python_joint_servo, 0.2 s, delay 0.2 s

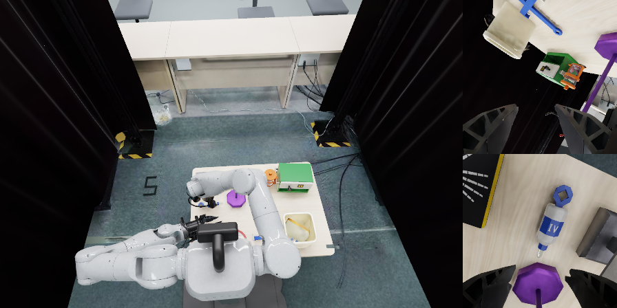R joints 11 -103 -46 -75 63 45 36, 402 53 137, 14 -16 -98, 94 32 8, 59. L joints 68 -14 -12 -122 112 14 19, 251 23 223, 33 -92 -21, 79 39 -48, 41. Camera -155 -43 1414, 56 -1 -83, -5 -100 -2
right.servo_j([0.195, -1.797, -0.807, -1.305, 1.099, 0.779, 0.620])
right.gripper.move(0.059)
left.servo_j([1.190, -0.248, -0.215, -2.127, 1.954, 0.240, 0.329])
left.gripper.move(0.041)

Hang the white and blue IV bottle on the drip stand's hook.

right.servo_j([-0.122, -1.910, -0.845, -0.775, 1.160, 0.761, 0.736])
right.gripper.move(0.060)
left.gripper.move(0.042)
